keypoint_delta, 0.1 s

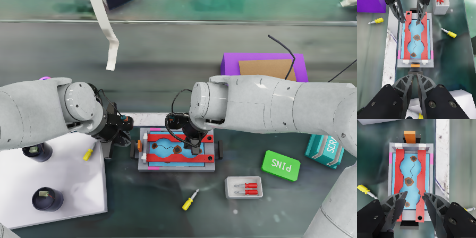R 32 772 259, -23 97 0, 1 0 100, 39. L -142 742 242, 34 94 0, 0 0 -100, 5. Camera 859, 1 92 38, 100 -1 0

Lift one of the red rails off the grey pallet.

R469499513512503495511502504 L500500500500500504500500495
